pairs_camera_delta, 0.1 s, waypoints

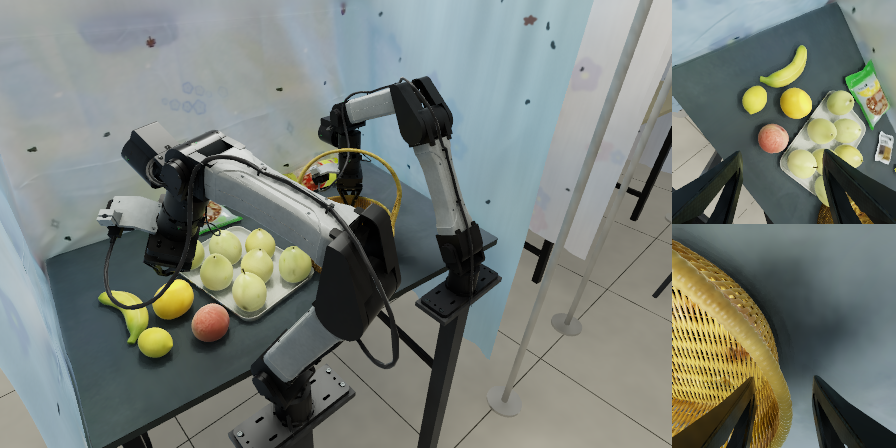R 36 -64 1223, 1 86 51, 1 -51 86, 45. L -275 47 731, -45 52 73, -3 -82 57, 65. Camera 719, -1 -82 -58

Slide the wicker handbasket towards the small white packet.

R: position x=-1 y=-1 z=+1 rotation rx=+0.5 ry=-0.4 rz=+0.1 grip=+1 | L: position x=+0 y=+0 z=+0 rotation rx=+0.1 ry=+0.3 rz=+0.4 grip=-1
